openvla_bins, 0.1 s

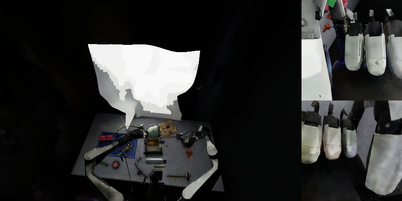R 265 324 1211, -54 -29 79, 0 -94 -34, 18, tips 44 94 68, 46 49 74, 26 76 6, 41 75 -7, 54 72 -21. L 15 258 1138, 15 55 82, 98 -16 -7, 11, tips 46 -89 65, 44 -51 67, 25 -71 7, 30 -78 -18, 50 -69 -22. Camera 1209, 1 -64 -77

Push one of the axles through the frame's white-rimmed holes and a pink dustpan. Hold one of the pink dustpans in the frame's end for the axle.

128 128 128 128 128 128 0 128 128 128 128 128 128 128 128 128 128 128 128 128 128 128 128 130 132 128 128 128 0 128 128 128 128 128 128 128 128 128 128 128 128 128 128 128
